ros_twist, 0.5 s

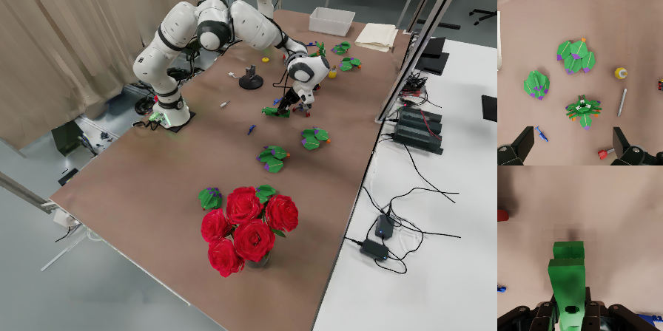R 482 -244 38, -50 -18 -85, 34 -94 0, 29. L 574 461 435, 5 -5 -100, 0 -100 5, 88. Camera 859 -1159 866, -32 51 -80, 86 50 -3

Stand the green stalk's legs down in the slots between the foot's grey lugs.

right_twist: {linear: {x: 0.008, y: 0.193, z: 0.154}, angular: {x: 0.57, y: 0.12, z: -0.22}}
right_gripper: {position: 0.000}
left_twist: {linear: {x: -0.011, y: -0.276, z: -0.036}, angular: {x: -0.28, y: -0.25, z: 0.04}}
left_gripper: {position: 0.088}
